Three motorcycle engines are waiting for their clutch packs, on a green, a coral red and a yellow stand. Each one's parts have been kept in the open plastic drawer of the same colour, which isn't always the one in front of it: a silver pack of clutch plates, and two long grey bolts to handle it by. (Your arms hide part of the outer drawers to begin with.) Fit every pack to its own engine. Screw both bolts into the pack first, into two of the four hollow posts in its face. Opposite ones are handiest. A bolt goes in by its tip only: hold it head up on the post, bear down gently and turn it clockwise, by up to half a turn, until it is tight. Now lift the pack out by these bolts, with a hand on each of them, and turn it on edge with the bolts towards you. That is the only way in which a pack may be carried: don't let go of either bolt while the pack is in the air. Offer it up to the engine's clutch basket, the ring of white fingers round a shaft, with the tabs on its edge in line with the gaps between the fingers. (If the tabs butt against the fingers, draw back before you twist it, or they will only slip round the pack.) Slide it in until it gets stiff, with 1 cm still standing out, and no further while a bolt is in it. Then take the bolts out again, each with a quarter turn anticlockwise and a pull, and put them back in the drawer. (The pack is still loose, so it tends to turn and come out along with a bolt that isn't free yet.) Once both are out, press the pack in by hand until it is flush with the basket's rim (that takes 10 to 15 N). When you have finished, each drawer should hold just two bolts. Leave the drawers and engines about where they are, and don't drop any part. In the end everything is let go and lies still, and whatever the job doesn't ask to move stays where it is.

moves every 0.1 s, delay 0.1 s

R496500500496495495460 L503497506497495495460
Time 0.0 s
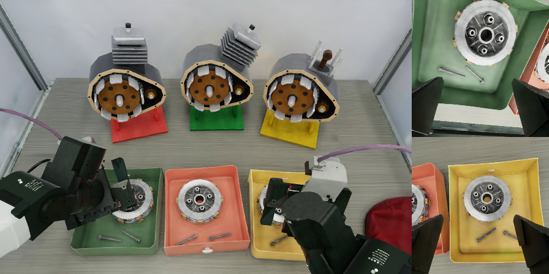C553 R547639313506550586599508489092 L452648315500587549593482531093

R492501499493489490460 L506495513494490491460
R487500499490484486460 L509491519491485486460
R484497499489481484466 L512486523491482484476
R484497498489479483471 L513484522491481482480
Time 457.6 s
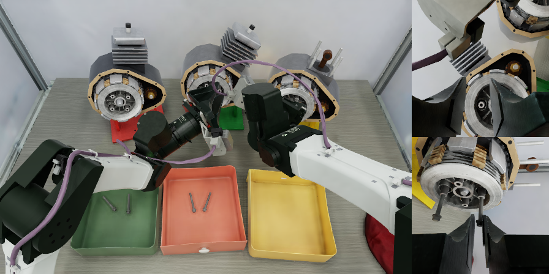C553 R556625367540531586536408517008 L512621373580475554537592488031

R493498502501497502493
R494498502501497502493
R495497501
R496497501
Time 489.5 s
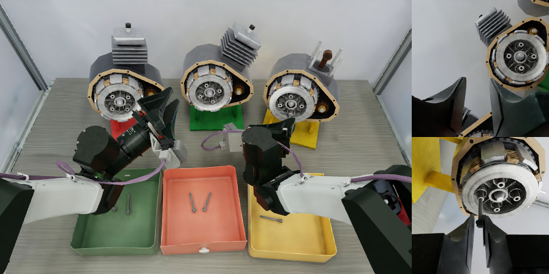C553 R554638365533519592485404525009 L486614361575474561538592492031

R498501501
R498501501
hold
R497499494
R495498488
R493497482
R493496479499499501492
R494493477498496506492
R501484478499496512492
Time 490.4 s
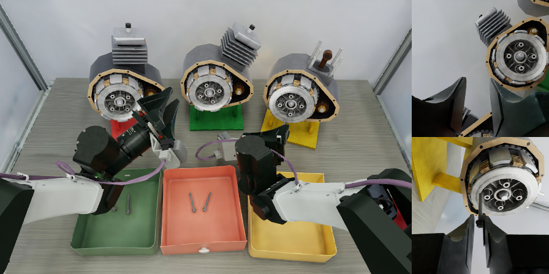C553 R549641360530521593483405527009 L486614361575474561538592492031

R507477478499496520492
R507477479498495525492
R505486478495494527492
R504495478492494527492
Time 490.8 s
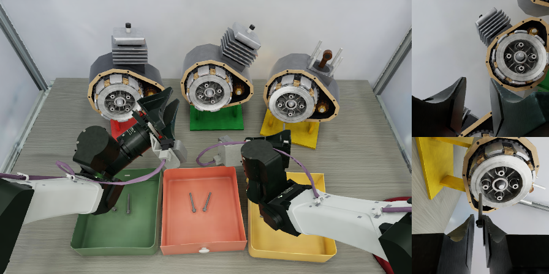C553 R548636353518528594499404528009 L486614361575474561538592492031

R504502478489494527492
R504505478488495527492
R505507478487496528492
R506507478486497528492
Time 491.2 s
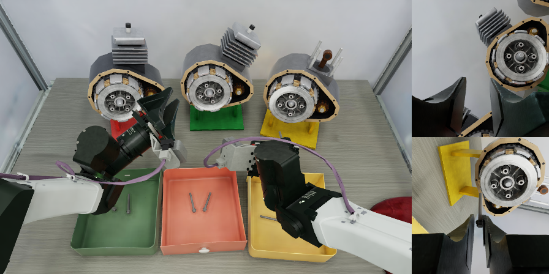C553 R547636347502539592519409538009 L486614361575474561538592492031

R505509478485498528492
R504510478485498527492
R503511478484499527492
R502512478484499527492
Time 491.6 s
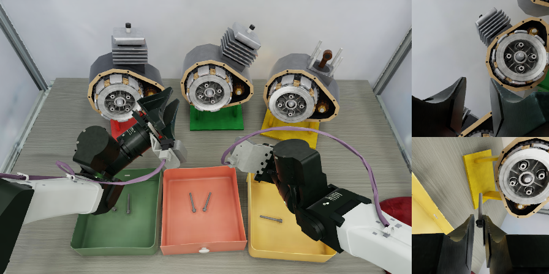C553 R547639342489548587536421549009 L486614361575474561538592492031

R501512479483500527492
R501512479483501527492
R500513479483501527492
R499513478483501527492
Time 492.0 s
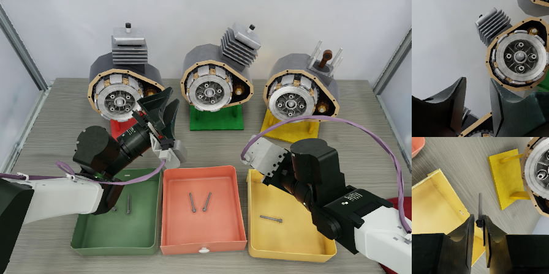C553 R547643337476557579553440560009 L486614361575474561538592492031

R499513479483501527492
R497511480483502526492
R496511481483502526492
R496512481483502526492
